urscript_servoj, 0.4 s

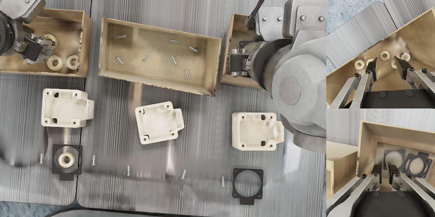R joints -19 72 -83 48 113 -11 21, 421 -119 37, 21 7 -98, 13 -99 -4, 15. L joints 15 -63 88 -52 -96 17 -9, 410 221 46, 16 -7 -98, -41 -91 0, 37. Camera 308 5 688, 2 0 -100, 11 -99 0
servoj([-0.3233, 1.2624, -1.4457, 0.8395, 1.9758, -0.1969, 0.3685]) # right
rq_move(218) # right
servoj([0.2648, -1.1071, 1.5294, -0.8996, -1.6732, 0.2922, -0.1550]) # left
rq_move(161) # left

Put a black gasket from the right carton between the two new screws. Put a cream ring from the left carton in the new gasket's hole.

servoj([-0.3458, 1.3121, -1.4499, 0.7420, 1.9637, -0.2120, 0.3279]) # right
rq_move(219) # right
servoj([0.3027, -1.1658, 1.5313, -0.7879, -1.6673, 0.2801, -0.1046]) # left
rq_move(159) # left
